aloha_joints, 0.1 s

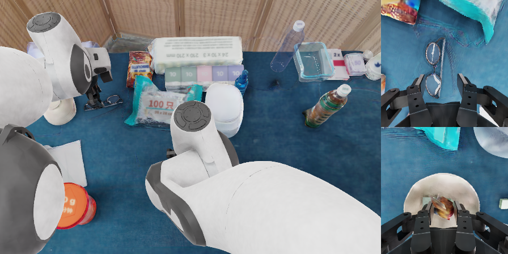R joints 42 20 -7 -134 6 153 -21, 426 42 57, 0 0 -100, 11 -99 0, 31. L joints -4 30 15 -114 -14 143 42, 597 360 72, 0 -2 -100, -92 -40 1, 50. Camera 233 27 819, 37 3 -93, 11 -99 1
[-0.069, 0.526, 0.263, -1.994, -0.246, 2.488, 0.728, 0.58, 0.736, 0.353, -0.122, -2.334, 0.105, 2.678, -0.373, 0.37]

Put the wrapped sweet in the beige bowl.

[-0.070, 0.546, 0.266, -1.967, -0.238, 2.484, 0.718, 0.58, 0.741, 0.363, -0.120, -2.330, 0.104, 2.688, -0.361, 0.00]
